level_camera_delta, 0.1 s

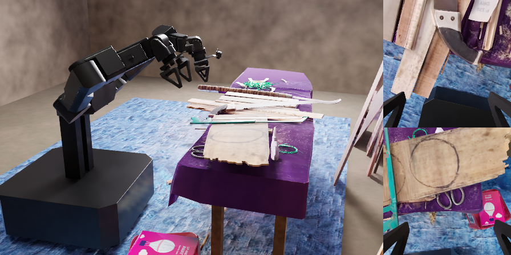R -28 388 1559, 54 82 -20, -34 0 -94, 99. L 66 483 2030, 27 96 0, 1 -1 -100, 99. Base. Camera 661, 0 34 94, 100 0 0

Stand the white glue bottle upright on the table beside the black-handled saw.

R500500500 L500500500500500500500 B510499502
